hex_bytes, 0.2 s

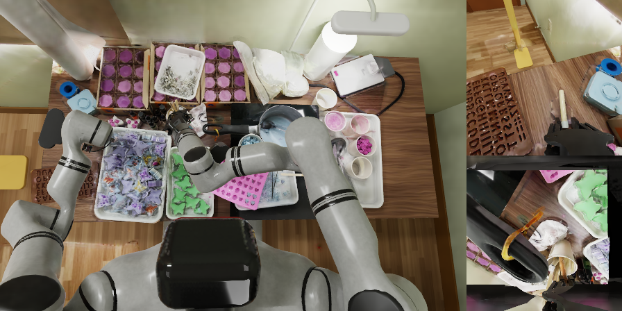R -123 786 246, -30 77 56, -74 19 -65, 12. L -398 876 192, -40 91 13, 29 -1 96, 26. Camera 896, 7 98 16, 100 -7 0

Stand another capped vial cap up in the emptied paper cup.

881812884800800800FFF7F37FB824800800800F43
